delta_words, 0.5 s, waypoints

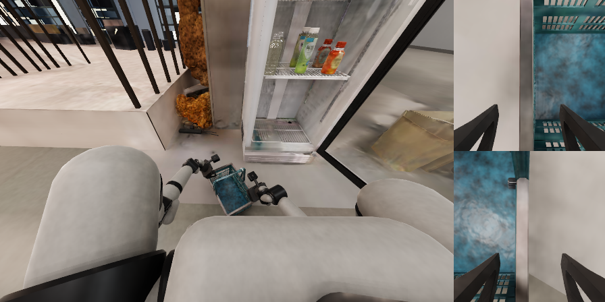R 148 693 351, -24 85 48, 88 -1 47, 57. L -91 698 487, 47 85 23, 47 -2 -88, 57. Base. Camera 813, 0 71 70, 100 0 0

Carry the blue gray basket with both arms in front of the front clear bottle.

R left 2 down 9 near 1 tipaway 0 close 43 L right 1 down 7 away 1 tipaway 0 close 43 B500500500
